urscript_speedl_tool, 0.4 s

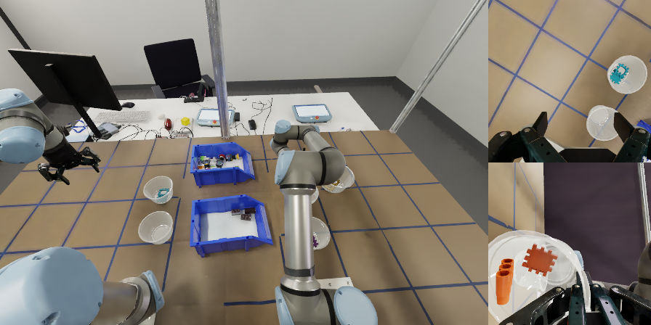R 273 730 547, 31 -7 -95, -2 -100 7, 7. L -568 552 438, -2 100 4, 82 0 58, 90. Camera 901, 0 74 68, 100 0 0

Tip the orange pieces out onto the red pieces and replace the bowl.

speedl(in_tool([0.000, 0.042, -0.006, -0.19, 0.00, 0.00]), a=5) # right
rq_move(236) # right
speedl(in_tool([0.000, 0.000, 0.000, 0.00, 0.00, 0.00]), a=5) # left
rq_move(0) # left
